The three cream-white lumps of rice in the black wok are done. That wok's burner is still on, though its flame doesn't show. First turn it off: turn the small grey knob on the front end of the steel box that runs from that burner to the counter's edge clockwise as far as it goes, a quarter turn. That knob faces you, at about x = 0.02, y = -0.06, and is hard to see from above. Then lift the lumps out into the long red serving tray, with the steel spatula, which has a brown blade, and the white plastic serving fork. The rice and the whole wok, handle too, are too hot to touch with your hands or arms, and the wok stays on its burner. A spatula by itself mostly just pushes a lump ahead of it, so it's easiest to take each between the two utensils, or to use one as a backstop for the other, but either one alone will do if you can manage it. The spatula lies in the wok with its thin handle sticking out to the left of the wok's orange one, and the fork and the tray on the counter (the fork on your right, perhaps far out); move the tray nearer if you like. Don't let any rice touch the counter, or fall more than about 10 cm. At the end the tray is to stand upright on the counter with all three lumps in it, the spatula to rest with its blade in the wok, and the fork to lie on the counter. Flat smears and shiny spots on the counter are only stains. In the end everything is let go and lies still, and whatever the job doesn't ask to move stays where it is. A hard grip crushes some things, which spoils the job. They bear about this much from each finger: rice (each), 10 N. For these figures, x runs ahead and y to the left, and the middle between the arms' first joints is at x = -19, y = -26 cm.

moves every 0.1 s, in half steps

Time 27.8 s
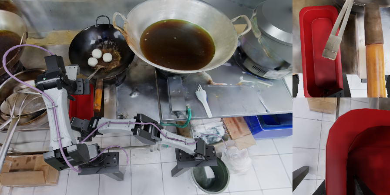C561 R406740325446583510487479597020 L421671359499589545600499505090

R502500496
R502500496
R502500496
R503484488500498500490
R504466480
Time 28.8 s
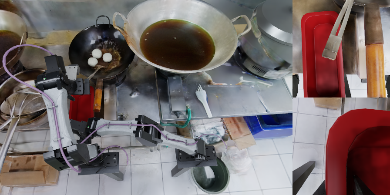C561 R408735320450586508486483598020 L421671359499589545600499505090

R484368484511502511490
R486406496513502512490
R491446507513502508490
R496486514514502502490
R494488515514502502490
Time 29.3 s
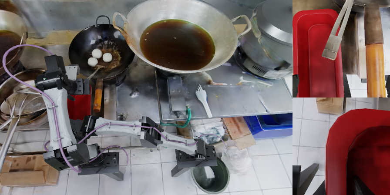C561 R408721316448585507487485598020 L421671359499589545600499505090

R488482517515500506490
R482478518515500508490
R480480516515500510490
R483484512513498508490
R491496507510498503490
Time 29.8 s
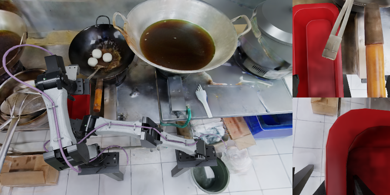C561 R407719318447584511488480597020 L421671359499589545600499505090

R494498503
R494500499
R496500500
hold
hold
hold
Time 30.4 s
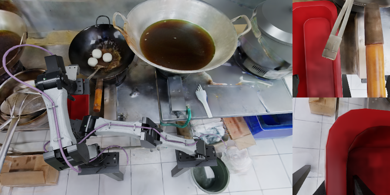C561 R406718318446583513487477596020 L421671359499589545600499505090

R526496501498492502490 L500500500500500500460
R552490504498482502490 L500500500500500500460
R580478503498474502490 L500500500500500500464
R572428504496470514490 L500500500500500500484
R560402507497470524490 L500500500500500500492
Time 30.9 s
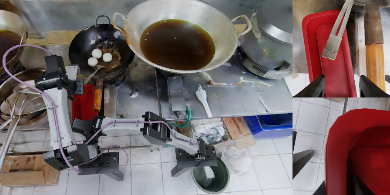C561 R419728317454589507476480595020 L421671359499589545600499505035

R560408503497470524490
R567434497498472520490 L498500498504492486500
R575460494496472514490 L496500496509482473500
R583474495495474511490 L497500494512476463500
R585474497495474511490 L503498494517474458500
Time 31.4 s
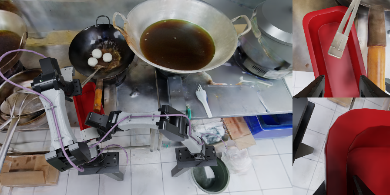C561 R436722318449586499462478590020 L418673358503588547598488515035

R557464498494480513490 L510490499516484468500
R554456500496482514490 L514488500518484468500
R561456499496480516490 L512488501518484466500
R565466493495482511490 L508492499516484468500
R577470497493484509490 L508488499516484466500
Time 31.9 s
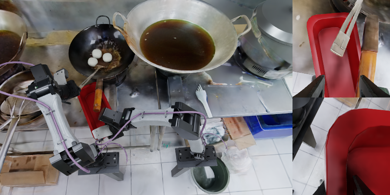C561 R448721320448585495454477586020 L417673357513583554591469527035

R579472499495484509490 L510488501516484464500
R575476494493484509490 L510488501516486468500
R580474491493492509490 L512488501516486468500
R580474487493498509490 L512488501518484468500
R578476483493500509490 L510488501516484470500
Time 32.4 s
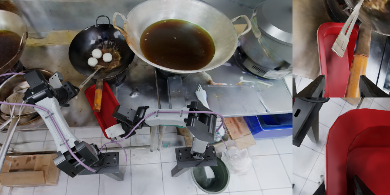C561 R463720320448585493452477584020 L416673356520577561580451535035

R580476483493512509490 L510488501518484468500
R584478485493520509490 L508488503518484466500
R572484488493522507490 L508490503516486470500
R556484500493532505490 L508488505518484468500
R543488513493542505490 L507488507520482466500
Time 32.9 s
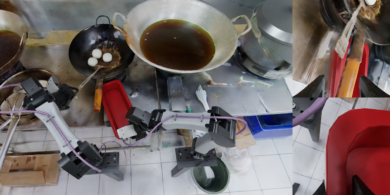C561 R476717319445583499462476589020 L416674356525568569565436541035

R536494520494552503490 L506490505520480462500
R529494527494558503490 L505490507520480462500
R519492532496560504490 L503490510520480462500
R516492534495560506490 L503490512520480462500
R507488545497556506490 L503488512520480464500
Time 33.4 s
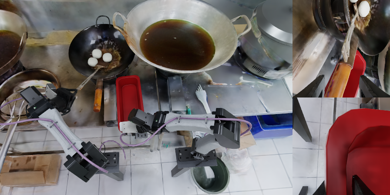C561 R479717324447584514489476597020 L415677356527558577544422544035

R495484560497554506490 L500488514522482464500
R480478572497546506490 L501488512522482466500
R469478575498540504490 L499488512519484470500
R476480572498534502490 L501484512517488476500
R493488547498524500490 L501480510514494483500
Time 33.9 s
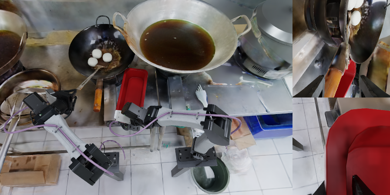C561 R473714336450582527513476596020 L414679357526547584522412543035

R500494534498518500490 L501482508514494485500
R505496531496516498490 L502486504512496487500
R500496534496516498490 L504490502511496489500
R500494532498516498490 L504488502511496491500
R505494527498514498490 L504488502509498491500
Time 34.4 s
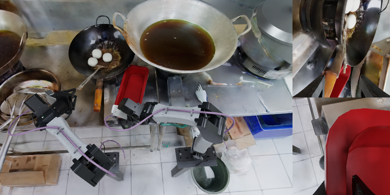C561 R469713342452582531521476595020 L413679358525542587513409540035

R507496523498512498490 L504488502509498493500
R507498523496512498490 L504488502509498493500
R507498525496512498490 L504492500509498493500
R507496523496512498490 L504490500509500493500
R510496517498512498490 L504488500508500497500
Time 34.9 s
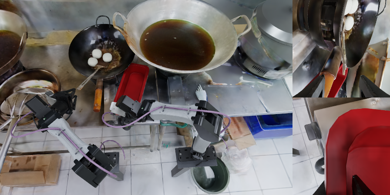C561 R468712345453582532524476594020 L413679359524540589508408539035

R513498512498510498490 L506488501506502499500
R515500510498508498490 L506488501506502499500
R515500508496508498490 L506490501506504499500
R515500508496506498490 L506492501506504499500
R515500508496506498490 L504494498
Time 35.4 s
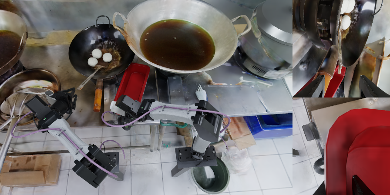C561 R468712345453582533525476594020 L413678359525538589507407537035

R513500506498506498490
R508498503
R502496500
R500494500
R500494500
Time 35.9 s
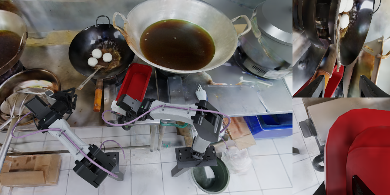C561 R469713346455583533527477593020 L414677359526536590507407536035

R500494500
R500496500
R500496500
R500496500
R500496500
R500496498
R500496498
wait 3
L504510517
L510518533
L511526548
L506526555
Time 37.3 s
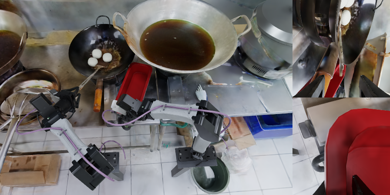C561 R469712346455583534527477593020 L417680362529537588508407536035

L496520554500490502500
L492516551500490504500
L490512549502490504500
L491512547502490502500
L490510533502490502500
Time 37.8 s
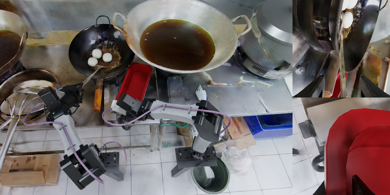C561 R469712346455583534527477593020 L419684370528538588508407537035

L490504521502492502500
L488500513502492502500
L491500511500494500500
L493502509
L495504509
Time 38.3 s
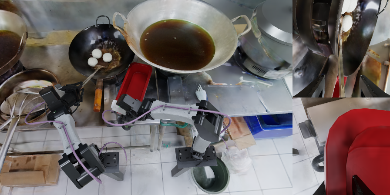C561 R469712346455583534527477593020 L418684372526537589508407537035

L495502508
L498500504
hold
hold
hold
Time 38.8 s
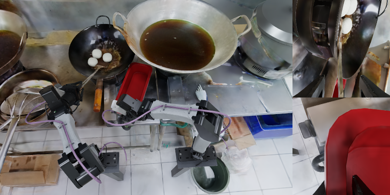C561 R470712346455583534527477593020 L417684373525537589507407537035

hold
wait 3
L500502500500500500465
L500500500500500500465
L500502500500500500486
L500500500500500500495
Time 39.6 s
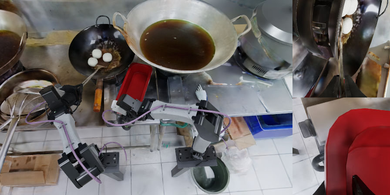C561 R470712346455583534527477593020 L417684373525538589507407537005

L500500500500500500495
L500500500500500500495
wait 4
L497484488
L495470477
L493438475
L493408475
L491388487507506511495
L491380495514512520495
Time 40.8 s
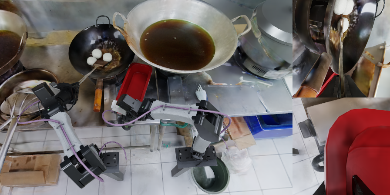C561 R470712346455583534527477593020 L415674370524540589507408539005

L487406505518520534495
L489436509519530544495
L491460511520538557495
L490462513525542565495
L490454515530544572495
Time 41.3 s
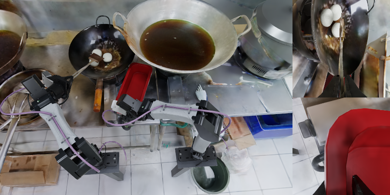C561 R470712346455583534527477593020 L410668373526541587537412530005

L490448515534546574495
L490446515536548574495
L488448515536548574495
L490450515536548574495
L490450515536550576495
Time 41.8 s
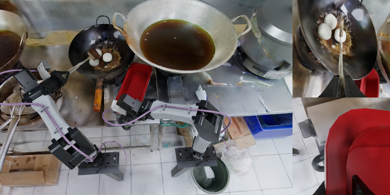C561 R470712346455583534527477593020 L406664377530541586575434506005

L490450515534550576495
L490452513534550574495
L493456511534548572495
L493458511534548572495
L493456511532548570495
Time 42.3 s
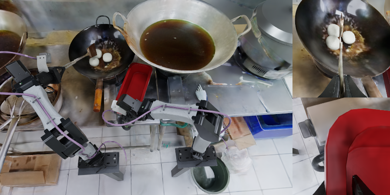C561 R470712346455583534527477593020 L401660382533544584594474477005

L490456513532548570495
L491458511532548570495
L491460509532548570495
L500468502525536549495
L504472496517526528495
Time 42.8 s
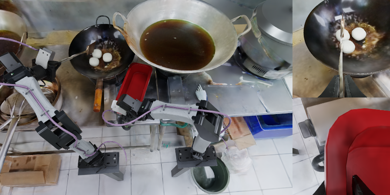C561 R470712346455583534527477593020 L398657385534547581587516454005

L509478491511516511495
L509476493510510503495
L507476495508508499495
L507476495508506499495
L508476497508506497495
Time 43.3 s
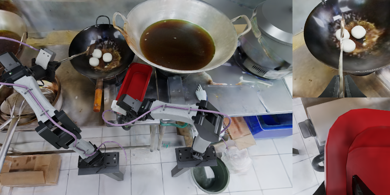C561 R470712346455583534527477593020 L398656385535547581585521451005

L508482497506506497495
L508488499504504496495
L504492498
hold
hold
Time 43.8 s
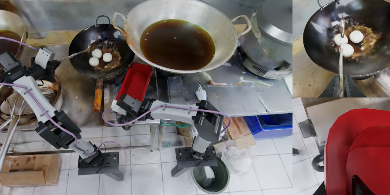C561 R470712346455583534527477593020 L399654385538544581584521449005

hold
hold
R495496509500502500490 L472518503502504502495
R490494519500506500490 L443536504504508504495
R485490526500508500490 L429550506503512506496
R482486534500510500490 L433560507501512506496
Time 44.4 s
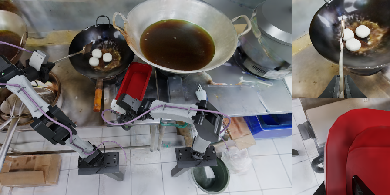C561 R468711347455582534528477593020 L389659385538544581583523449005

R482488538500512498490 L463556506501512506496
R486494537498514496490 L485548504504510504496
R488498535498514496490 L494544503504508502496
R490498535498514496490 L491552505502506498496
R490498535498514496490 L496544502500504496496
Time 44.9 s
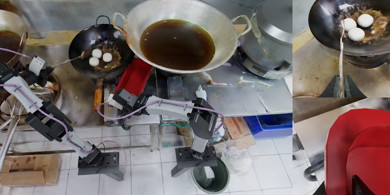C561 R465708353456582538534476591020 L384668386540544580580525446005

R488496537499514494490 L504536500499504492496
R491498527498512496490 L519528494495504487496
R496502520498508496490 L527528489492502483496
R501502512498506496490 L540530482487502476496
R501502512498506496490 L551530476483500474496
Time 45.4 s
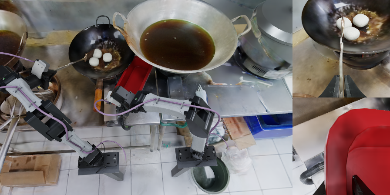C561 R464708356458582539537476590020 L386672385545542579581519444005

R499504512498504496490 L558524468479500471496
R499504512 L565520463477500469496
R499504510 L569520461478500467496
R502504504 L573520462480500466496
L575518460482500464496
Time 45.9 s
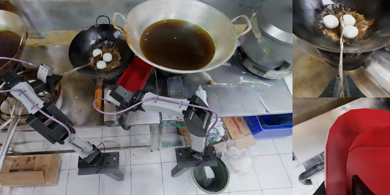C561 R464708357460583539538476589020 L394676380550541576583502444005

L575514458484500462496
L575512458484502460496
L575508458486502460496
L577502458487502458496
L581496457487500456496
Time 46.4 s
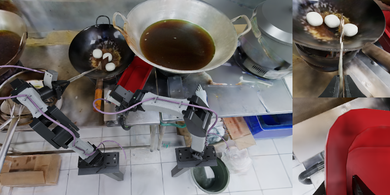C561 R464708357460583539538476589020 L403679374556536575582485446005

L581484459485500456496
L583474461483502456496
L578462465483502456496
L581456463481504452496
L579456463483504456496
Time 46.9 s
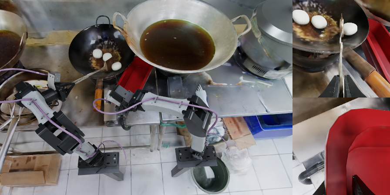C561 R464708357460583539538476589020 L411675369559533573580469449005

L576454464486504462496
L572454466489504471496
L568454467493504475496
L562462469496506479496
L555470472500508484496
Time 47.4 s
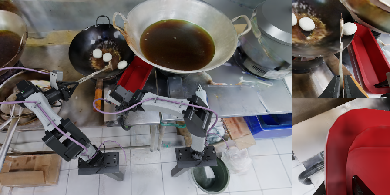C561 R464708357460583539538476589020 L418669365561532573579464449005

L551476476503510488496
L549480477505510492496
L549482477508512497496
L551484478510512499496
L549488477510512501496
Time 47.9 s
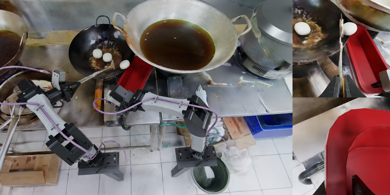C561 R464708357460583539538476589020 L422666363562531572579471445005

L547490477510512501496
L545490479512514503496
L542492481512514503496
L536494484506510499496
L530498485502508496496
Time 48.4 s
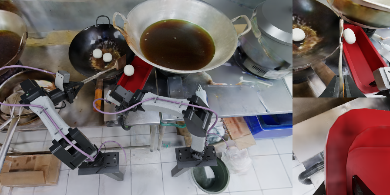C561 R464708357461583539538476589020 L426664362563530571577480440005

L524500487501506494496
L519502488499504494496
R496494502 L519502488499504492496
R494494501 L519502490499504492496
R496494502 L517502490499504494496
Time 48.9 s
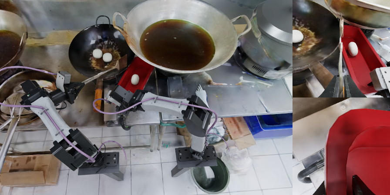C561 R465709357462584539539476589020 L428664361564529571576480439005

R496494502 L513502493
R496494502 L506500497
R496494502
R496494500
R498496500
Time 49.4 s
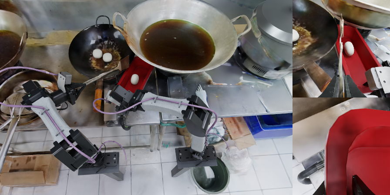C561 R464709357461583539539476589020 L429664360566529570575478438005

R498496500
hold
hold
hold
hold
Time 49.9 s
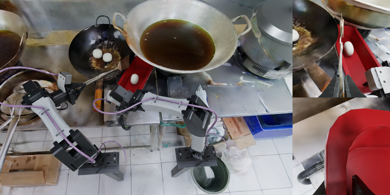C561 R464709357461583539538476589020 L429664360566529570575478438005

hold
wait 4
R501494492 L479504530491488493496
R504488486 L459506560482476484496
R506484479498498502490 L440504584479470488496
R509480473 L425504596481466494496
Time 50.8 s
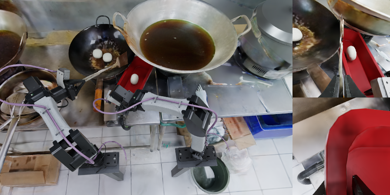C561 R464708357461583539538476589020 L427664366564528572577468444005

R514476469 L411500607488470515496
R516476468496498500490 L403490612498474536496
R518480466 L403478608510480555496
R520482466496498498490 L406478598515484564496
R519488474 L414492585516486568496
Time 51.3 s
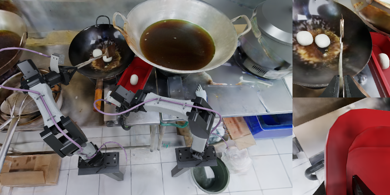C561 R465705354459583537536478591020 L416662382554536576584478451005

R516492480 L417504575518488568496
R514496485 L434508553514488554496
R513498487 L445502538510490539496
R513498487 L457494527509490529496
R512498487 L463490524507490523496
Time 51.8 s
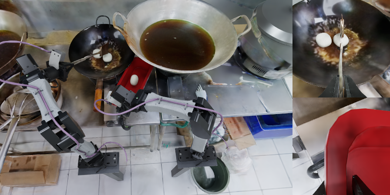C561 R465704352458584536536479591020 L410663389545543578587499451005

R511500489 L465492522506490521496
R511504493 L468492520506490519496
R508508499 L470494519506492517496
R508508503 L478498514503494510496
R506508505 L487500509501496506496
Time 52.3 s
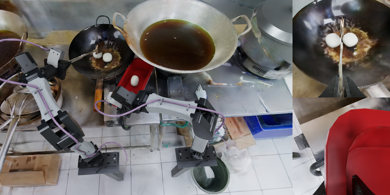C561 R466703351458584535535479591020 L406663392539544581588507453005

R504506504 L494500503
R504506504
R504504504
R502504504
R502502502
hold
hold
R502502502
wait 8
R498506500 L506514499
R494508495 L512526501
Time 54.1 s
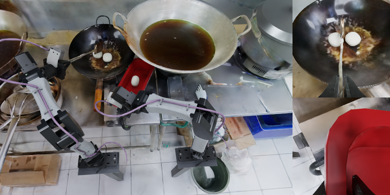C561 R467704351459584536536479591020 L405664392538545581588509454005

R496508496 L512540503
R496508498 L509540507
R496506500 L503536510
R494506499 L499534512
R494506499 L503522506502498500496
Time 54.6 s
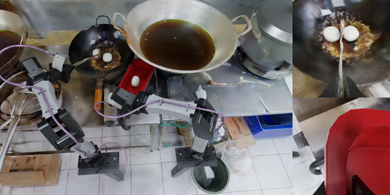C561 R467704350460584536536478591020 L407672393540544581588507453005

R494504501 L508514499500498496496
R496504502 L517512488495496489496
R496504502 L526514481492496483496
R494504499 L538518470489498477496
R494504499 L546522465489500471496
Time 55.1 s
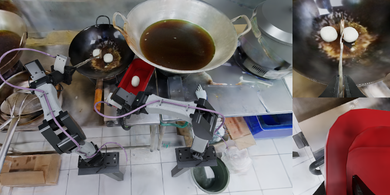C561 R467704350460584537536478590020 L409673391540542581589502455005

R496504500 L555524458490500465496
R496502500 L559524456490502461496
R496500498 L563518455491502457496
R496500498 L565512455493504457496
R496500498 L567502457493504457496
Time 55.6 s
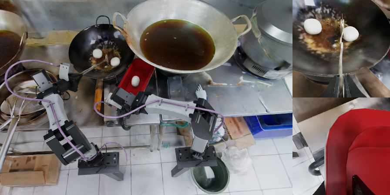C561 R466704351460584537537478590020 L417677383544538581590484459005

L567494457495504457496
R498500496 L573480460493508455496
R498500496 L575470460491510455496
L572458466491512457496
L572456468490514461496
